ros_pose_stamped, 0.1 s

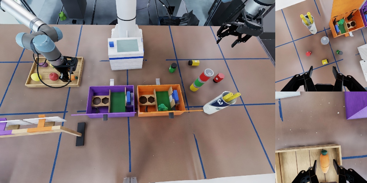R 360 -394 30, 0 0 -100, 100 -8 0, 61. L 367 514 316, 1 0 -100, -36 -93 0, 75. Camera 850 -8 793, -43 7 -90, 7 100 5
right_pose: {position: {x: 0.3595, y: -0.3943, z: 0.0304}, orientation: {x: 0.734, y: 0.679, z: 0.000, w: 0.000}}
right_gripper: {position: 0.0613}
left_pose: {position: {x: 0.3674, y: 0.5143, z: 0.3165}, orientation: {x: 0.983, y: -0.183, z: 0.004, w: 0.000}}
left_gripper: {position: 0.0750}

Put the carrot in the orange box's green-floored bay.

right_pose: {position: {x: 0.3594, y: -0.3933, z: 0.0240}, orientation: {x: 0.732, y: 0.681, z: 0.000, w: 0.000}}
right_gripper: {position: 0.0214}
left_pose: {position: {x: 0.3674, y: 0.5141, z: 0.3167}, orientation: {x: 0.983, y: -0.183, z: 0.004, w: 0.000}}
